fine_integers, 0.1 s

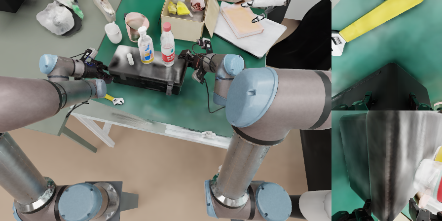R 626 -59 136, 58 53 -61, 18 65 74, 63. L 589 301 89, 36 -60 -72, 85 52 -1, 62. Camera 8 17 911, 41 2 -91, 0 -100 -2
62645,-5861,13558,5671,23857,9930,6290,58851,30115,8881,11852,21235,-4892,6243

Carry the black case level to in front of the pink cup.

63702,-3316,13745,5525,23843,10073,6260,60088,31580,9369,11883,21058,-4969,3179
